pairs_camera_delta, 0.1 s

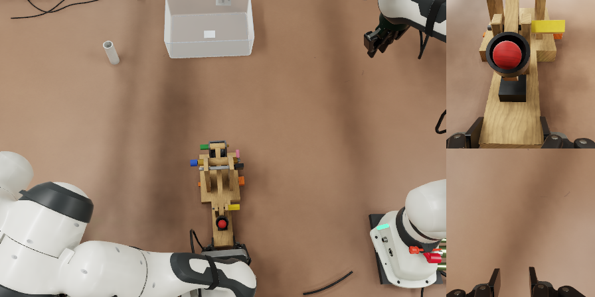R 430 -274 1030, 1 42 91, 90 -40 17, 35. L 1 280 1121, -4 -43 90, 100 -8 1, 61. Camera 1154, -1 -42 -91

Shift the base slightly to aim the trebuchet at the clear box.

R: position x=+0 y=+0 z=+0 rotation rx=-0.1 ry=+0.0 rz=+0.0 grip=+1 | L: position x=+3 y=+3 z=+1 rotation rx=-0.4 ry=-0.6 rz=+0.7 grip=-41
